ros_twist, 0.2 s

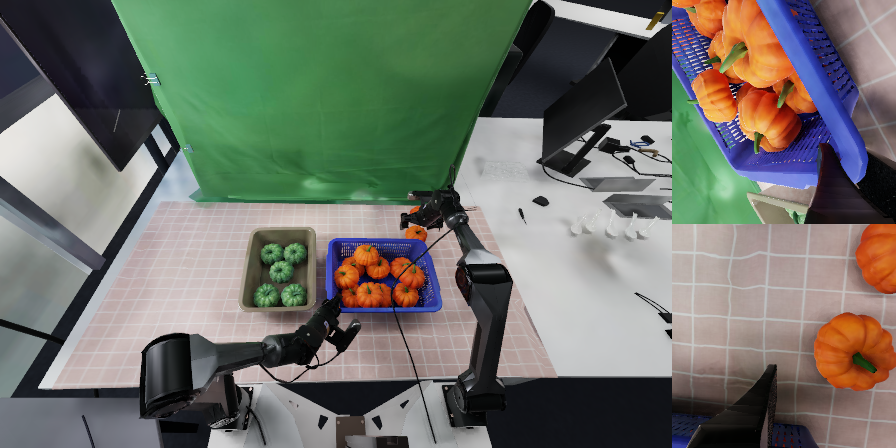R 524 -256 100, 30 9 -95, 7 -99 -8, 97. L 225 43 92, 66 -28 -70, -52 50 -69, 18. Camera -68 57 852, 62 -3 -78, -1 -100 3

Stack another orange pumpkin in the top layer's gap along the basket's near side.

right_twist: {linear: {x: 0.010, y: -0.018, z: -0.020}, angular: {x: -0.04, y: 0.05, z: -0.06}}
right_gripper: {position: 0.098}
left_twist: {linear: {x: 0.000, y: 0.000, z: 0.000}, angular: {x: 0.00, y: 0.00, z: 0.00}}
left_gripper: {position: 0.013}
